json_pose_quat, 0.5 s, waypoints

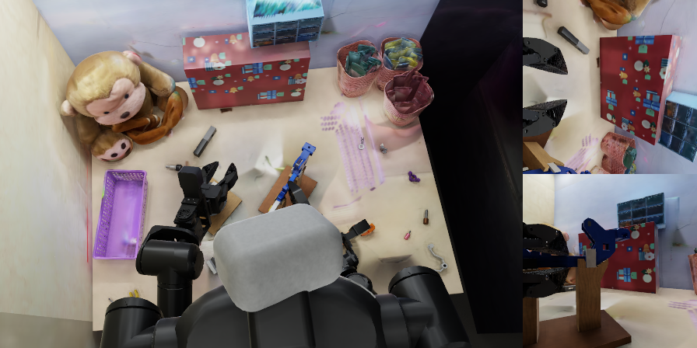R 395 -86 120, 93 37 -1, -1 1 -100, 18. L 458 89 168, 81 -34 -48, -28 -94 19, 38. Camera 6 15 1266, 35 -2 -93, -10 -99 -2
{"right": {"position": [0.395, -0.086, 0.120], "rotation": [0.586, -0.585, 0.402, -0.391], "gripper": 0.018}, "left": {"position": [0.458, 0.089, 0.168], "rotation": [0.156, 0.857, -0.076, 0.484], "gripper": 0.038}}

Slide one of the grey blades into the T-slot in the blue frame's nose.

{"right": {"position": [0.395, -0.087, 0.120], "gripper": 0.000}, "left": {"position": [0.419, -0.096, 0.180], "rotation": [0.162, 0.818, -0.286, 0.472]}}
